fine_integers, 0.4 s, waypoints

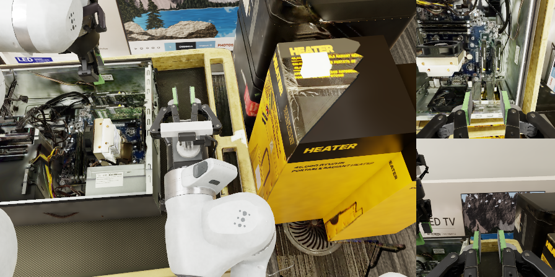R 476 41 330, 100 -3 -1, -3 -100 -1, 28. L 617 234 247, 4 -1 -100, 100 -1 4, 44. Camera 77 39 957, 43 -5 -90, -11 -99 0
47613,4101,33019,22168,-502,22056,2775,61741,23442,24707,22142,21821,341,4405

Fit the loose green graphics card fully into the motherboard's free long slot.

47616,4101,33018,22157,-491,22055,2809,61700,23439,24460,22137,21830,330,4406
